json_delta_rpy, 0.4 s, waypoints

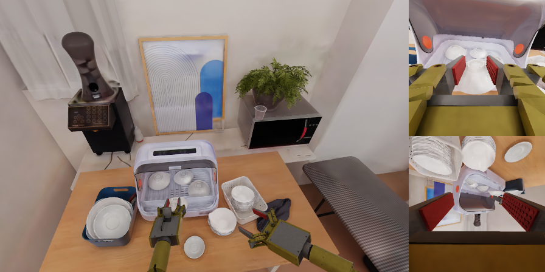R 390 -155 211, 63 66 -41, -73 68 -3, 81. L 480 124 172, 91 1 -42, 6 -99 10, 39. Base. Camera 58 0 896, 76 0 -65, 0 -100 0

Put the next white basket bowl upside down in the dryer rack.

{"right": {"position": {"x": 0.2, "y": -0.1, "z": 0.3}, "rotation": {"roll": 0.1, "pitch": 0.0, "yaw": -0.1}, "grip": 1.00}, "left": {"position": {"x": 121.7, "y": 26.6, "z": -38.8}, "rotation": {"roll": 5.3, "pitch": -2.1, "yaw": -0.2}, "grip": 0.38}}
